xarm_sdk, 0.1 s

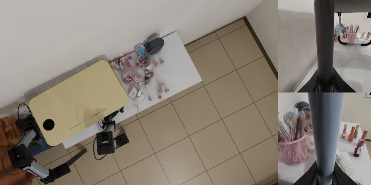R 262 -476 116, 34 -94 -11, -94 -34 4, 15. L 482 48 136, 31 -95 3, -95 -31 4, 15. Camera 161 -524 1466, 8 -5 -100, -44 -90 1
right.set_servo_cartesian([261.6, -476.1, 115.5, 161.8, -83.5, -51.9])
right.set_gripper_position(132)
left.set_servo_cartesian([482.2, 47.7, 135.9, 56.7, -87.0, 51.4])
left.set_gripper_position(130)

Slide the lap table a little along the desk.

right.set_servo_cartesian([266.7, -472.7, 110.4, 196.1, -84.3, -84.9])
right.set_gripper_position(0)
left.set_servo_cartesian([491.0, 66.6, 136.9, 4.9, -87.3, 106.2])
left.set_gripper_position(0)
